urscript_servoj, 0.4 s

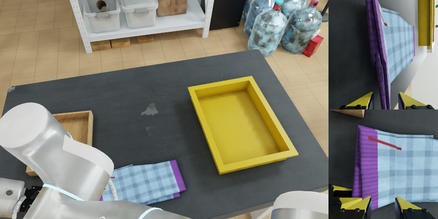R joints 73 -85 -25 73 5 17 51, 449 232 106, 1 -11 -99, 12 -99 11, 24. L joints 23 -18 10 125 -13 36 47, 429 273 47, -8 -87 -48, -5 -48 88, 23. Camera 166 82 862, 58 -11 -81, -19 -98 0
servoj([1.2723, -1.4901, -0.4427, 1.2797, 0.0814, 0.2899, 0.8854]) # right
rq_move(184) # right
servoj([0.4020, -0.3145, 0.1752, 2.1883, -0.2340, 0.6259, 0.8160]) # left
rq_move(186) # left

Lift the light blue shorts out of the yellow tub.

servoj([1.2747, -1.4805, -0.4435, 1.2830, 0.0797, 0.2833, 0.8846]) # right
rq_move(183) # right
servoj([0.4006, -0.3040, 0.1753, 2.1820, -0.2275, 0.6098, 0.8116]) # left
rq_move(182) # left
